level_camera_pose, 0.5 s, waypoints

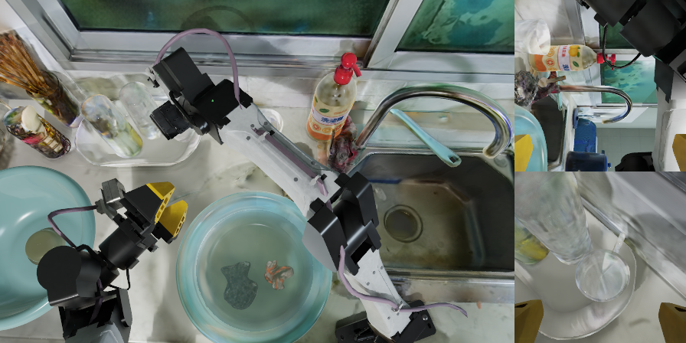R -163 607 381, -44 76 48, 74 -1 68, 80. L -142 538 158, 68 1 74, 0 -100 2, 93. Camera 768, 0 93 36, 100 0 0
R459652345456576548574499568080 L465635290568501574500400502093

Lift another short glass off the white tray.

R453672352456576549574499567080 L465635290568501574500400502094
